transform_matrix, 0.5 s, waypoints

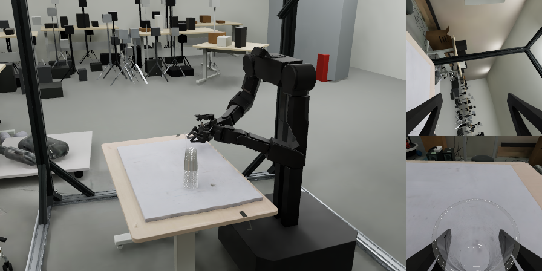R 352 -270 77, 94 0 -34, 0 -100 1, 60. L 413 -6 248, 75 -63 18, -20 5 98, 84. Camera 984 1690 847, -32 -88 -34, -94 34 0
right matrix: 0.336 0.002 0.942 0.352 0.007 -1.000 0.000 -0.270 0.942 0.006 -0.336 0.077; gripper: 0.060
left matrix: 0.628 -0.196 0.753 0.413 0.773 0.046 -0.633 -0.006 0.089 0.980 0.180 0.248; gripper: 0.084

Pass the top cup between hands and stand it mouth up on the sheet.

right matrix: 0.339 0.001 0.941 0.350 0.007 -1.000 -0.002 -0.269 0.941 0.007 -0.339 0.074; gripper: 0.100
left gripper: 0.085
